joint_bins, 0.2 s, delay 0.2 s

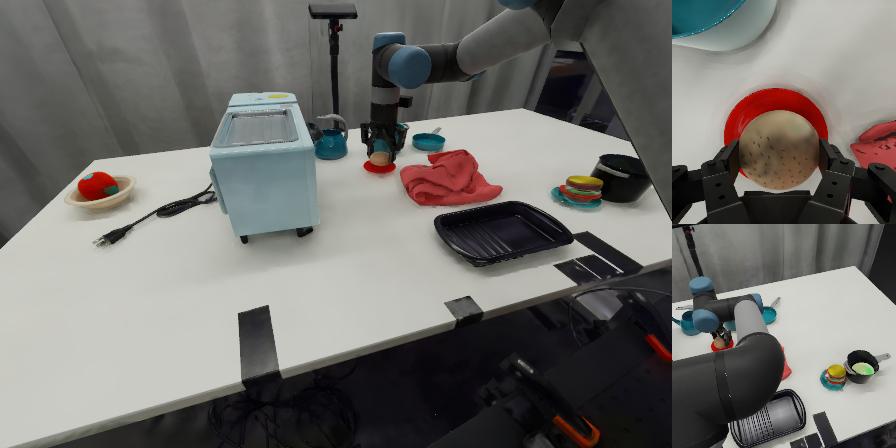R joints -192 -38 60 -113 -90 48, 808 -38 44, 0 -1 -100, -87 -50 0, 60. Camera 149 391 379, 74 -31 -60, -40 -91 -3

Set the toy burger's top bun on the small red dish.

128 128 128 127 128 128 78
